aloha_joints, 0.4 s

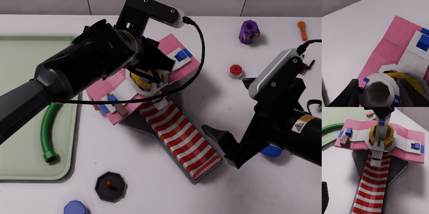R joints 30 63 -42 28 24 -42, 258 -106 263, 56 59 -59, 76 -65 7, 98. L joints -38 105 -84 23 42 -28, 407 54 208, 56 -12 -82, -35 -93 -11, 34. Camera -28 -8 864, 43 2 -90, 2 -100 -1
[-0.668, 1.840, -1.458, 0.399, 0.733, -0.492, 0.34, 0.522, 1.107, -0.740, 0.484, 0.425, -0.734, 0.98]

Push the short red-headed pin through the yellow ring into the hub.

[-0.683, 1.849, -1.442, 0.400, 0.708, -0.510, 0.23, 0.522, 1.107, -0.740, 0.484, 0.425, -0.734, 1.00]
